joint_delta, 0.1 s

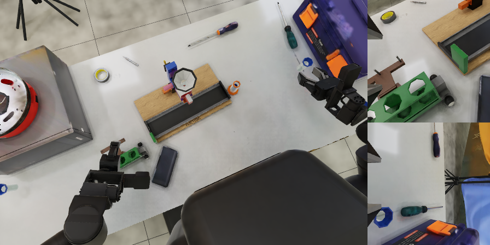R joints -30 -88 108 -96 -84 -52 -11, 301 -521 132, 86 -2 -50, -3 -100 -1, 56. L joints -12 84 -74 -143 -48 49 -26, 282 258 143, 58 -12 -81, -70 44 -57, 60. Camera 158 49 893, 18 -7 -98, -36 -93 0

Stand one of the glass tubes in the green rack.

R520525513566411462555499 L492523549477728501639501
